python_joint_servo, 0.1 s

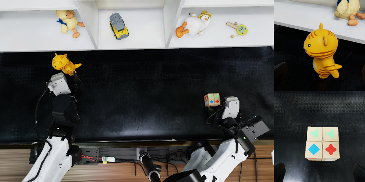R joints -57 48 21 -36 -38 -50, 184 -348 78, 71 2 -71, 3 -100 0, 77. L joints -9 52 11 24 -26 -9, 307 273 140, 92 29 -27, 31 -95 2, 88. Camera 58 -2 880, 25 -2 -97, -2 -100 1
right.servo_j([-1.001, 0.832, 0.364, -0.632, -0.662, -0.873])
right.gripper.move(0.077)
left.servo_j([-0.155, 0.916, 0.194, 0.427, -0.447, -0.150])
left.gripper.move(0.088)

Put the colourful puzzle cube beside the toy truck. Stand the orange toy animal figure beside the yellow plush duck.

right.gripper.move(0.078)
left.servo_j([-0.150, 0.927, 0.168, 0.433, -0.438, -0.134])
left.gripper.move(0.089)
